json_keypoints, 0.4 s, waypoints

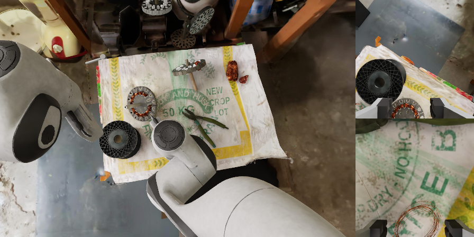R 478 20 18, 0 0 -100, -82 -57 0, 61. L 560 251 209, 0 0 -100, 79 61 0, 41. Camera 415 3 753, 21 0 -98, -2 -100 0
{"right": {"points": [478.1, 20.0, 138.4, 511.3, 43.3, 18.4, 444.8, -3.3, 18.4]}, "left": {"points": [560.3, 250.1, 329.2, 584.0, 269.0, 209.2, 535.6, 232.1, 209.3]}}

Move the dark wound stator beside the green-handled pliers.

{"right": {"points": [479.8, 13.9, 193.3, 513.5, 38.0, 73.3, 446.0, -9.8, 73.3]}, "left": {"points": [560.3, 250.2, 329.3, 585.4, 270.0, 209.3, 534.5, 231.2, 209.3]}}
